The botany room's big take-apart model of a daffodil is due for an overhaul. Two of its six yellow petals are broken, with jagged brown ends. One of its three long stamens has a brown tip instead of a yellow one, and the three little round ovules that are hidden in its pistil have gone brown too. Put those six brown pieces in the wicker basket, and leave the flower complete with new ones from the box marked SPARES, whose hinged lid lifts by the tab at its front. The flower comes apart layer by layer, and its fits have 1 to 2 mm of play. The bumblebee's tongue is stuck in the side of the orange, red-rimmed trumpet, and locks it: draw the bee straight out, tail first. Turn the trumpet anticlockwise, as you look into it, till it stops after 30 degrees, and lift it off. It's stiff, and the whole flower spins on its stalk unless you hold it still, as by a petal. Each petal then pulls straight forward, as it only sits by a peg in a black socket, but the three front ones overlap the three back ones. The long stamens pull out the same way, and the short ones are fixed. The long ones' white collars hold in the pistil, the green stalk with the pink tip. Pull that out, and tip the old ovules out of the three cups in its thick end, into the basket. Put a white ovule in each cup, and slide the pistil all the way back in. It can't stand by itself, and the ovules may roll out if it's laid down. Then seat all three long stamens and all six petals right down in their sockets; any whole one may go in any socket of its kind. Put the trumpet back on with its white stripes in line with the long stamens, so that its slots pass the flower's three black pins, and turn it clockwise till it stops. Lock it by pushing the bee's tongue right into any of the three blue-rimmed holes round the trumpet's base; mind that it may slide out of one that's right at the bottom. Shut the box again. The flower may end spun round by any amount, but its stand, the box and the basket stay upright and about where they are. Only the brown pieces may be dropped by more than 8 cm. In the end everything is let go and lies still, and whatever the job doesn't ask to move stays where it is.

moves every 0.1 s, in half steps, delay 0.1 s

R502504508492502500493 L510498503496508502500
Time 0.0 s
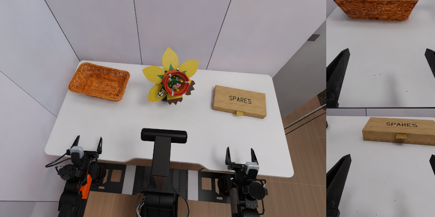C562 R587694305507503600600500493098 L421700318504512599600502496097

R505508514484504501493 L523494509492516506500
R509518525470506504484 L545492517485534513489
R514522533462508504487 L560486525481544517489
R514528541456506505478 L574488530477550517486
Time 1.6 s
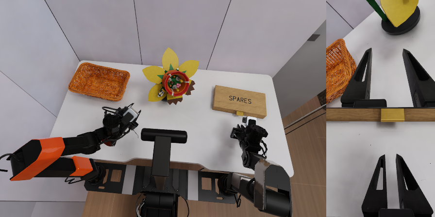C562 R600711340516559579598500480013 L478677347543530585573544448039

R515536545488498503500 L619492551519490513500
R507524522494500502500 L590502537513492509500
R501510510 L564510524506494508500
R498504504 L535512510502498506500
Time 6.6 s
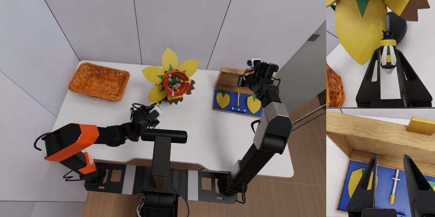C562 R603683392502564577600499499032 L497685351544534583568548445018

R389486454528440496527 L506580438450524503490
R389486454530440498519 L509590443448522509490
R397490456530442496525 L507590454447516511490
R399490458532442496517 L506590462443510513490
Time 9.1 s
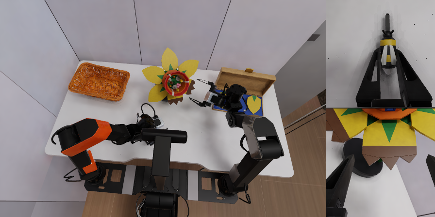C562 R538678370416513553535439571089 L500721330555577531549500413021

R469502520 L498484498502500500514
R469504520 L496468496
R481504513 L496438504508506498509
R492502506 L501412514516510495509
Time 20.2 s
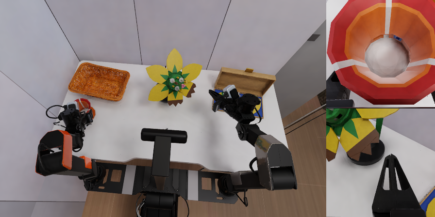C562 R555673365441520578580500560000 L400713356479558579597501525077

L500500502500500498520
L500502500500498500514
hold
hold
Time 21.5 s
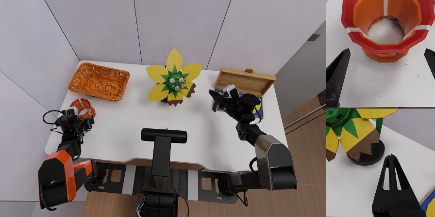C562 R555673365441520578580500560000 L404707345479560577597504524096

L565422508514542537488
L593426517512536505482
L613432520510528469488
L623436519503518444482
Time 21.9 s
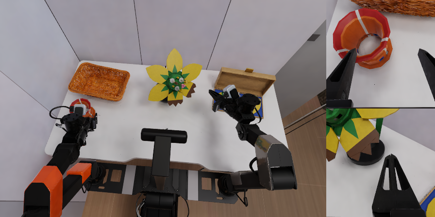C562 R555673365441520578580500560000 L417694346489553584599513505076

L621444517496508428487
L621450517488500423482
L619456515479496421488
L623456515474492423482
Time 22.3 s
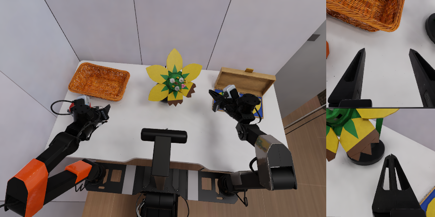C562 R555673365441520578580500560000 L437683349515553583594466505056

L625456517470488426487
L629454519466486432480
L631456518464484436486
L633456520465484442490
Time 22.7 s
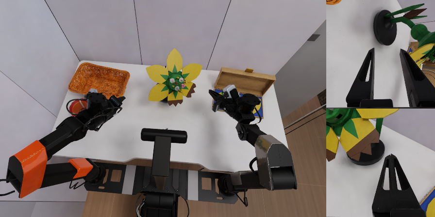C562 R555673365441520578580500560000 L460673351538553576558422525032

L633460520467484448500
L632460522469484452500
L633462520469486456500
L625466521474488461500
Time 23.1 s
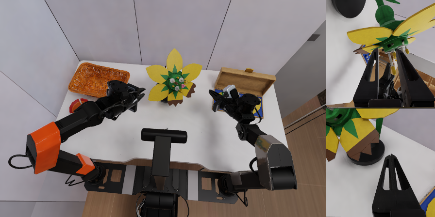C562 R555673365441520578580500560000 L487660355552550570510415552022

L617470521478490465500
L585486517485492477500
L559496511491496488500
L530504506494498496500
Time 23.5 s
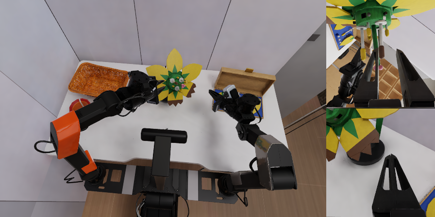C562 R555673365441520578580500560000 L506652359558546567487423563022

L512502503
hold
hold
hold
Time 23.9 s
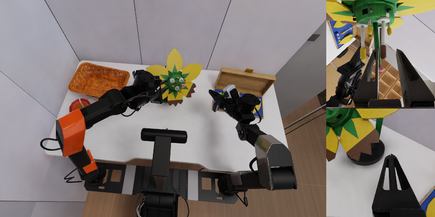C562 R555673365441520578580500560000 L508653359558546567486425564022

hold
L506498498498502506500
L510498497497502512500
L516498499497502516500
L520504501495502518500
L524506501495504518500
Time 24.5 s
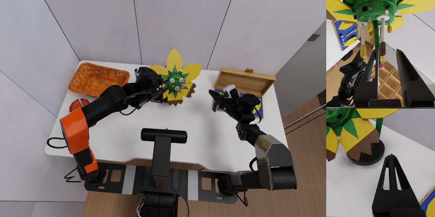C562 R555673365441520578580500560000 L509651358555552565492426566022

L526508501497504516500
L524510503499504514500
L522510501499504512500
L516510503500502508500
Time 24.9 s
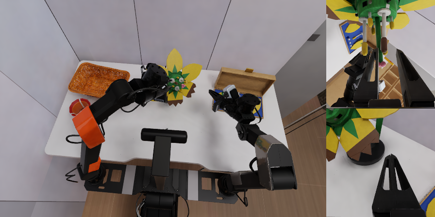C562 R555673365441520578580500560000 L512651358552558563499426568022

L512512503
L506510502
hold
hold
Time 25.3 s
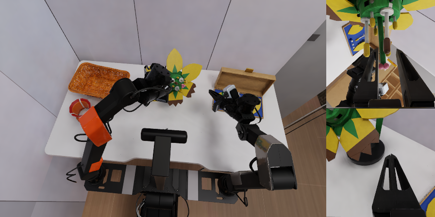C562 R555673365441520578580500560000 L513652358550560563502427568022

hold
hold
R500496498488500509514 L500500498502494496500
R498494494475498517506 L498500496502490492500
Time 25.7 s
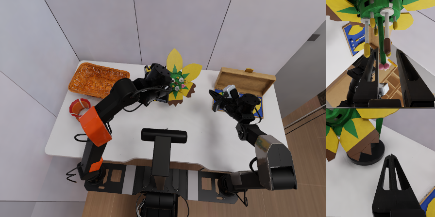C562 R555673364441521578580503560002 L514652358550559564502426567022

R499484490463498526500 L493498488503486486500
R501478490454498533500 L487486489507482482500
R503476490450500535507 L489488487509484477500
R504478492448504533508 L495490490512484473500
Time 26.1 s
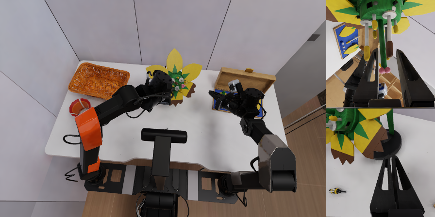C562 R555671362435530569575537555004 L514654358547553571488425565022

R504478492446506533508 L496496492511486477500
R502478492444506533505 L498496494509488479500
R504480494442506533506 L496494496503494488500
R504480496442508533505 L496496496
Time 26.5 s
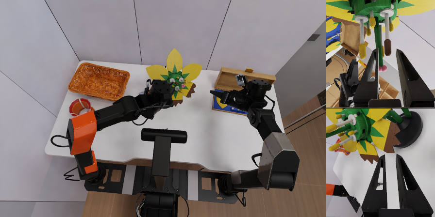C562 R555666359428538558563572530014 L514654358546542578472423557022

R504480498438510534505 L496494498
R504480496436512534500 L498494498
R506480498436514532500 L498496498
R506480500436514532500 L498496500
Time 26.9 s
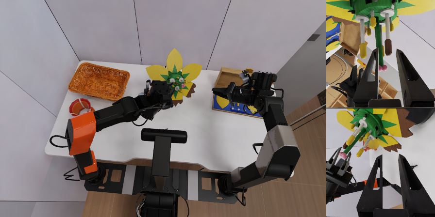C562 R555661357423542547545589494019 L514654357546541578471423557022

R506480502434514534500
R506482504432516532500
R506488506445514525500
R504492508459510518500
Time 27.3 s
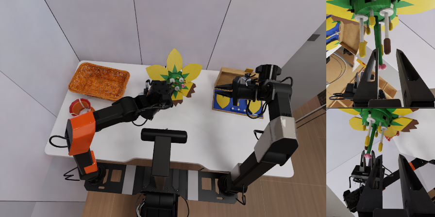C562 R556655354416542535519582445020 L514653357547541578471424557022

R502500506478504509500
R502504508494500502500
R502504504
hold
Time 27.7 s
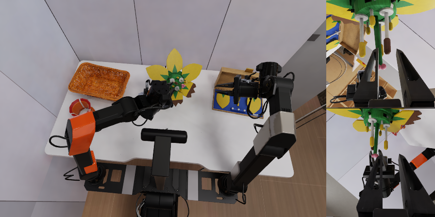C562 R556655355415542531512574434020 L514653357547541578471424557022

hold
hold
L507506510
L511512523
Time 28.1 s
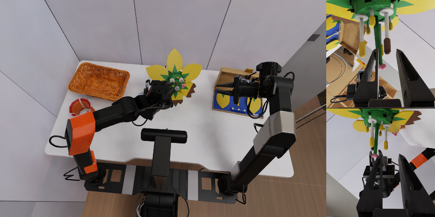C562 R557655355415542531512574434020 L514653357547541578471424558022

L514516529
L516520533498496502500
L511514521
L507512512
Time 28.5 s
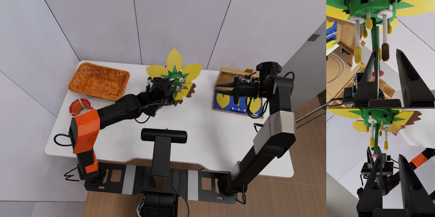C562 R557655355415542531512574434020 L516654361547540578469424558022

L502510504500500502478
L502506504500500502478
L500504504500500502491
L500504504500500502491
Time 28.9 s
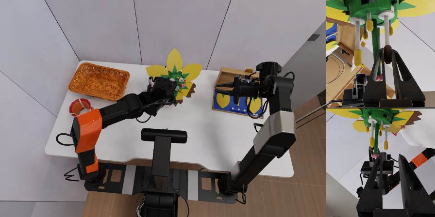C562 R557655355415542531512574434020 L517655362547541578469424558009

L500504504500500500491
L502500498
L503492490
L509482477
L510468469
L512466469
L510470473
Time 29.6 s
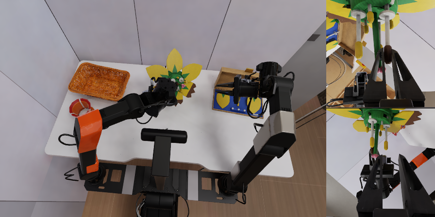C562 R557655355415542531512574434020 L518652359546542578470424558009

L507482486
L505494490
L504500494
L504500494
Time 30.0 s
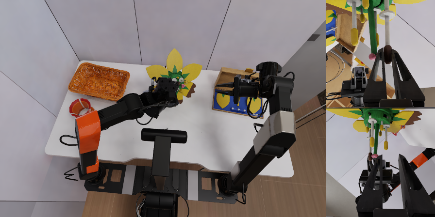C562 R557655355415542531512574434020 L519649357546541579470424558009

L504498494
L504500494
L502498496
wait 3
R484500503 L488496499507502512491
R470498506500498498500 L476492499513504523492
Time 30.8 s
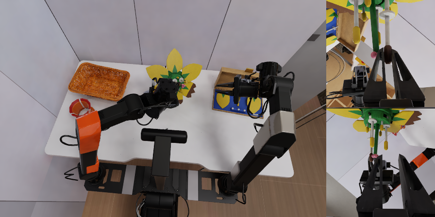C562 R556655356415542532512574434020 L519649357546541579471423557009

R436496510502494498500 L456488501524508543492
R415492517502494498500 L438482502531512558491
R403490518504496500500 L422482502534512570491
R403490520 L412480505534512574491
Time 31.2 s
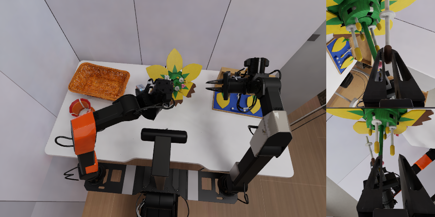C562 R545655360415543530513573433020 L510648357537541583506409542009

R425494512502498502500 L397488512524508577491
R448498509500500502500 L383494521518500575491
R476502505 L378514535497498552491
R488504501 L378536541476496533491
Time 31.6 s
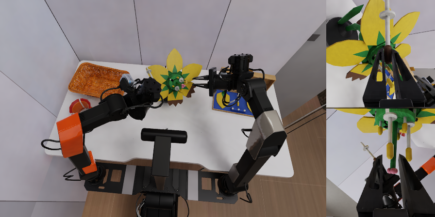C562 R533653362414541531512574434020 L494647359521542588553419526009

R496502498 L377556551463494522491
R496502498 L385568555459498514491
R496500498 L383574559461500514491
L381578559463500516491
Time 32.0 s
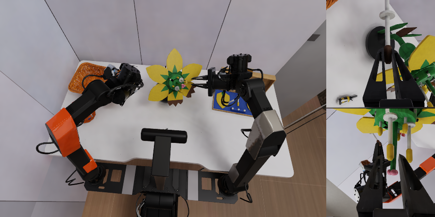C562 R532653362414541531512574434020 L474659367514564575567438540009

L383582561467502516491
L385588563471506518491
L385588563477506517491
L387588561479506517491
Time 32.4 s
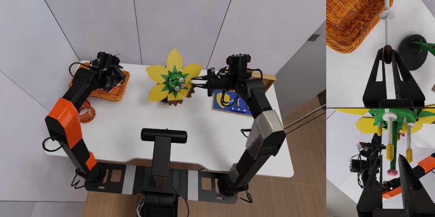C562 R531653362414542531512574433020 L451675378510581558578458546009

L395584556483506517491
L403580554485506515491
L434588536488504509491
L457596522492500504491
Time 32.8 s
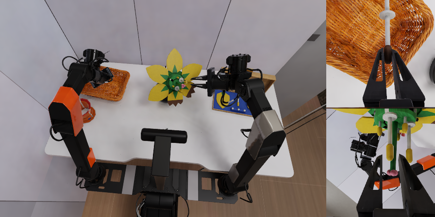C562 R531653362414542531512574433020 L434687387505587550585470543009

L480582505494500502491
L492560500
L494530498
L496510498
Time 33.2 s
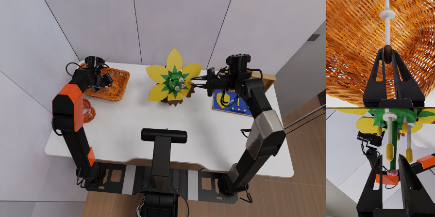C562 R531653362414542531512574433020 L430703390503588547586473544009

L496502500
L496500502
hold
hold
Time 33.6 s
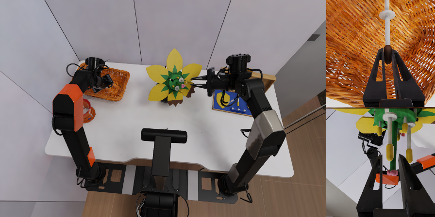C562 R531653362414542531512574433020 L429704390503588547586474544009

hold
hold
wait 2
R488506503 L500500500500500500516
R476512507 L500500500500500500516
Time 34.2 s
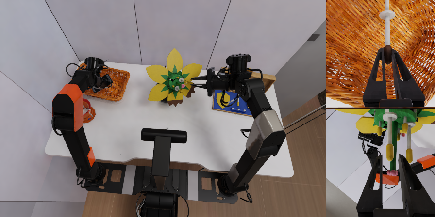C562 R531654362415542531511574433020 L429704390503588547586474544011

R470514506500496500500 L500488498500500500512
R470516508 L500476496
R482514507 L500452494
R494508504 L499436490
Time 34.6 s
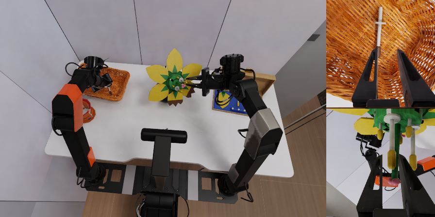C562 R526655363414541530512574434020 L429701390503589546586474544024

R500504502500500500480 L500442494
R500502502500500500480 L500458496
R504494496500502500491 L508476492502512504506
R507486490500502500491 L517484487505522510506
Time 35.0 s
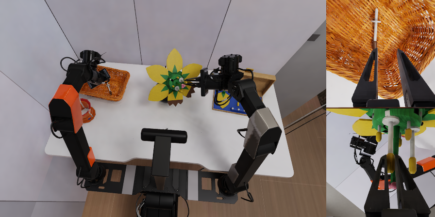C562 R525656364414541530512574434010 L429692389503588547587474543025

R511476479502500500491 L537478474511544517519
R514468469 L552470463515566525516
R512468469 L562460456522574529524
R511472475 L565456454526578531517
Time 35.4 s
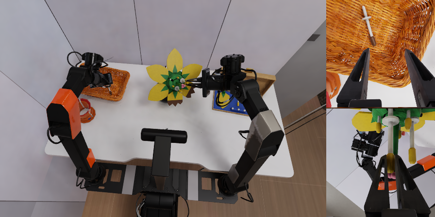C562 R527653361414542530512573433010 L435689385508586551599487507048

R507482486 L565456452530578532523
R504490494 L563454452532576530516
R504496498 L563454454534574530519
R504498500 L564454456538572532512
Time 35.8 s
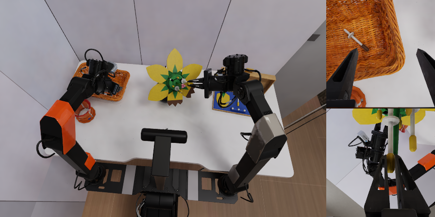C562 R527650358414542530512574433010 L447682377519578560587515453078

R504498500 L566456456540570532508
R504498500 L565456454540568532500
L562458456542564530500
L558460461542560528500
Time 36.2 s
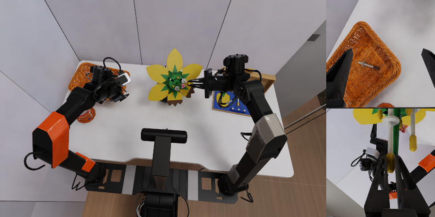C562 R527650358414542530512574434010 L458675371531569566552546428088

L542470468531542520500
L531478476521526511500
L515490485508512506500
L506496492
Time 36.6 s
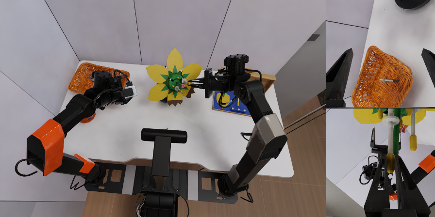C562 R528650358414541530512574434010 L467670366542559569520568430089

L502500496
L502500498
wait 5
R508508496508500494491
R516518491515500487491
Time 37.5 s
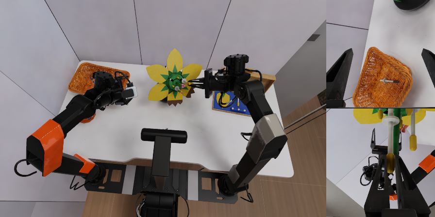C562 R528651358414542530513575435010 L467669365542559569518569430089

R531530480531498480491
R540538472545494475491
R546540461551490475491
R546536457557484479491
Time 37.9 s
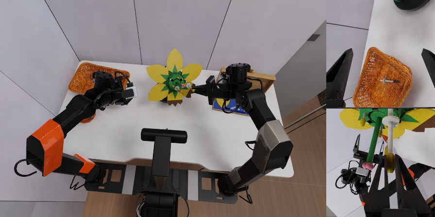C562 R534659355420547537528585455010 L467669365542559569518569430089

R552542459557486475491
R554550459552492471491
R556562461536508464491
R560572462524526457491
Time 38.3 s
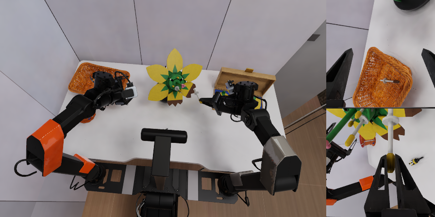C562 R544670348426548548550586490010 L467669365542559569518569430089

R546570469512526457491
R529566476504522462491
R510570491520496457491
R496580500531470452491
